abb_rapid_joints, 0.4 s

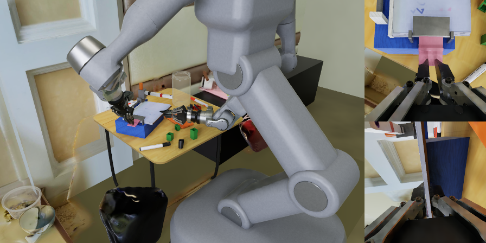R joints -63 77 -16 49 107 5 -52, 400 10 72, 84 54 0, 0 0 -100, 11. L joints 42 -38 23 -90 -16 24 36, 392 189 89, 19 -46 -87, -92 -40 1, 12. Camera -568 827 713, 62 -62 -48, -70 -71 0
T_ROB_R: MoveAbsJ [-63.1,77.2,-15.8,49.0,107.0,5.2,-52.3], vmax, fine, tool0;
T_ROB_R: g_MoveTo 11.0;
T_ROB_L: MoveAbsJ [41.6,-37.8,23.0,-90.4,-15.8,24.2,35.8], vmax, fine, tool0;
T_ROB_L: g_MoveTo 12.0;

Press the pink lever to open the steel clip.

T_ROB_R: MoveAbsJ [-66.1,75.3,-15.7,51.6,106.9,5.8,-53.3], vmax, fine, tool0;
T_ROB_R: g_MoveTo 35.2;
T_ROB_L: MoveAbsJ [40.5,-34.9,21.2,-96.4,-17.9,28.6,37.1], vmax, fine, tool0;
